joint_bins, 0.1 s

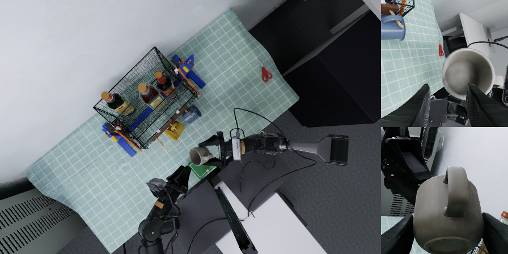R joints 44 56 -16 -19 -51 -5, 170 -37 311, 47 86 20, 80 -51 31, 64. L joints -26 53 -49 -63 49 3, 171 50 328, 30 -87 -38, -25 -46 85, 32. Camera 252 -44 1085, 3 -2 -100, -63 -78 0

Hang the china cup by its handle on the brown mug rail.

128 128 128 128 128 128 58 124 132 128 127 123 131 82
